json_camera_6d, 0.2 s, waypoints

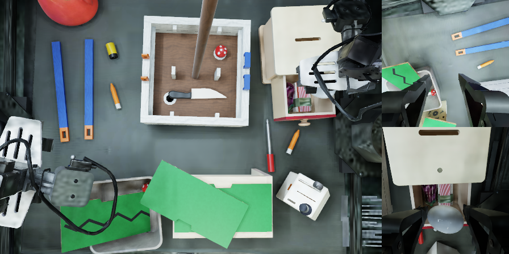R 265 -87 565, 6 1 100, 100 -4 -6, 50. L -254 62 485, -3 3 100, 18 -98 4, 42. Camera 701, 3 -3 -100
{"right": {"position": [0.265, -0.087, 0.565], "rotation": [-0.038, -0.999, 0.013, 0.997, -0.039, -0.062], "gripper": 0.050}, "left": {"position": [-0.254, 0.062, 0.485], "rotation": [-0.984, -0.179, -0.026, 0.178, -0.983, 0.040], "gripper": 0.042}}

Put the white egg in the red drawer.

{"right": {"position": [0.265, -0.085, 0.569], "rotation": [-0.040, -0.999, 0.020, 0.996, -0.041, -0.078], "gripper": 0.040}, "left": {"position": [-0.254, 0.063, 0.485], "rotation": [-0.983, -0.180, -0.026, 0.179, -0.983, 0.040], "gripper": 0.042}}
